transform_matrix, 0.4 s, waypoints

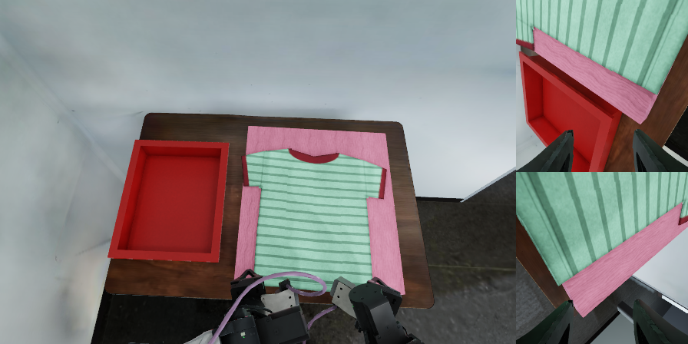R 195 -234 174, 61 -21 -77, 75 -18 64, 40. L 189 47 190, 64 8 -76, -74 -22 -64, 39. Camera 101 24 951, 43 3 -90, 7 -100 0
right matrix: 0.272 0.748 0.606 0.195 0.961 -0.180 -0.209 -0.234 -0.048 0.639 -0.768 0.174; gripper: 0.040
left matrix: 0.216 -0.736 0.642 0.189 -0.973 -0.217 0.079 0.047 0.081 -0.641 -0.763 0.190; gripper: 0.039

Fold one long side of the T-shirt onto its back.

right matrix: 0.657 0.587 0.473 0.256 0.738 -0.629 -0.245 -0.234 0.153 0.510 -0.846 0.178
left matrix: 0.483 -0.684 0.548 0.198 -0.785 -0.615 -0.077 0.121 0.389 -0.393 -0.833 0.210; gripper: 0.040
